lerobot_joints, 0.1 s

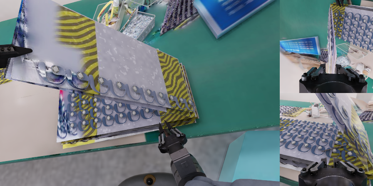R joints -45 10 -57 140 48 11 53, 307 -174 101, 81 24 -54, 29 -96 1, 17. L joints 41 62 -46 -127 -36 -29 20, 370 51 513, 52 -51 -68, -4 79 -62, 23. Camera 121 -213 763, 43 15 -89, -9 -97 -21
{"right_j1.pos": -44.8, "right_j2.pos": 10.1, "right_j3.pos": -56.8, "right_j4.pos": 139.7, "right_j5.pos": 47.8, "right_j6.pos": 10.7, "right_j7.pos": 53.3, "right_grip.pos": 16, "left_j1.pos": 41.3, "left_j2.pos": 62.2, "left_j3.pos": -45.9, "left_j4.pos": -127.1, "left_j5.pos": -35.6, "left_j6.pos": -29.3, "left_j7.pos": 20.4, "left_grip.pos": 23}

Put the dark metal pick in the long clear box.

{"right_j1.pos": -43.3, "right_j2.pos": 24.5, "right_j3.pos": -53.6, "right_j4.pos": 140.8, "right_j5.pos": 55.2, "right_j6.pos": 2.8, "right_j7.pos": 70.9, "right_grip.pos": 16, "left_j1.pos": 41.7, "left_j2.pos": 61.2, "left_j3.pos": -46.7, "left_j4.pos": -127.0, "left_j5.pos": -35.7, "left_j6.pos": -28.6, "left_j7.pos": 21.7, "left_grip.pos": 0}
